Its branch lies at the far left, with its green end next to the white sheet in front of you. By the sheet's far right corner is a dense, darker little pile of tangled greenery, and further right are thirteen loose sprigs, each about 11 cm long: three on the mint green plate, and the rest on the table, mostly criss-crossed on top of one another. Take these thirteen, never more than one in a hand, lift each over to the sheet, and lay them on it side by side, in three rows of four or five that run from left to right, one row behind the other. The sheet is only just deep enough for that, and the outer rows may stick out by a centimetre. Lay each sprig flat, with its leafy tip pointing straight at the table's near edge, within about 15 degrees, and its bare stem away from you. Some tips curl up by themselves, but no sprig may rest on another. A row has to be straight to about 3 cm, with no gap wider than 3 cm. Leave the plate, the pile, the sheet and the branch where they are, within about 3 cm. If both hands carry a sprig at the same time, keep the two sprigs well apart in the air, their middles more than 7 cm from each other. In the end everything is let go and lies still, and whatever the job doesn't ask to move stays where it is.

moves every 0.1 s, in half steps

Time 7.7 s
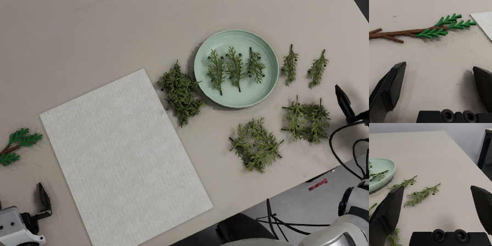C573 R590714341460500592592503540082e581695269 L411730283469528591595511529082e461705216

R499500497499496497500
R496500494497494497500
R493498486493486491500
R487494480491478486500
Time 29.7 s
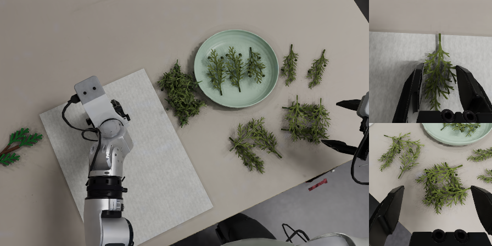C573 R573709314427558535544501590082e597677253 L453729331472571565591500541039e466690257

hold
L496502499
hold
L496502499
L496488499
L496476499
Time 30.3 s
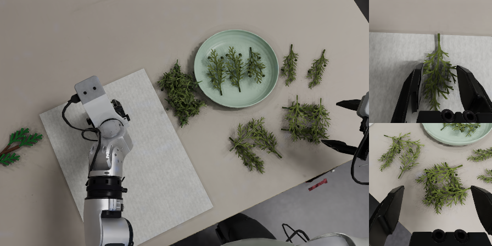C573 R573709314427558535544501590082e597677253 L453729331472571565592500540040e465690257

L499462497
L500452500
L510450502500504500500
L520452504498508499500
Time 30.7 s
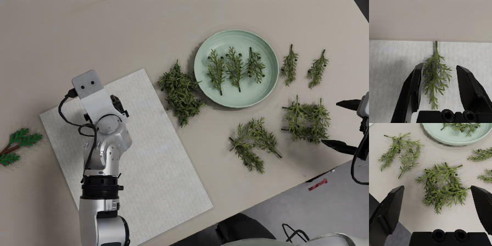C573 R573709314427558535544501590082e597677253 L454721331472571565592501539040e464688258

L543460504498518499517
L562470505497526497517
L578474505496532499510
L586476506496534499500
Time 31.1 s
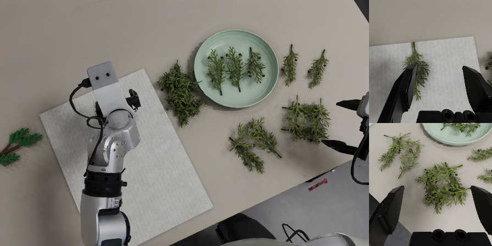C573 R573709314427558535544501590082e597677253 L464716332482572567597501525056e465686260

L574480504496530499500
L572484498496530499500
L577484496496532500500
L575486495496530500500
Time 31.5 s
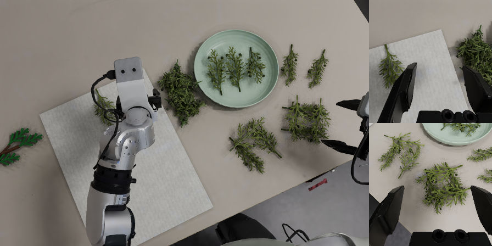C573 R573709314427558535544501590082e597677253 L477712332494573568600501507056e467684262

L574488493496530500500
L577494490493532501500
L573494490493530501500
L574498486493530501500
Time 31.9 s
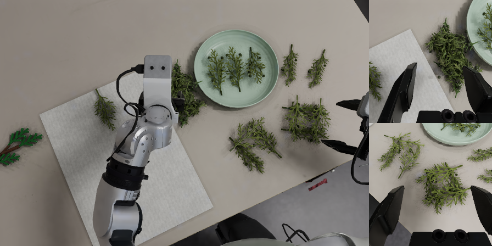C573 R573709314427558535544501590082e597677253 L490710331506575566599503489056e471682264

L575504480490530503500
L570504481493528501500
L571506479493528501500
L572508477490530503500
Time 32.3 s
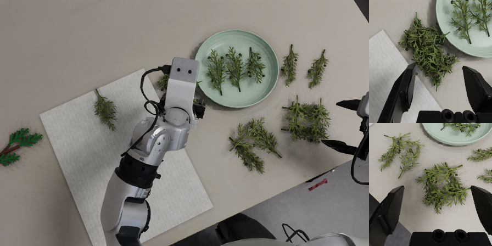C573 R573709314427558535544501590082e597677253 L502711328515578561596504472056e474681266

L570508476490528503500
L569512474490526503500
L568520469488526504500
L566516470490526503500
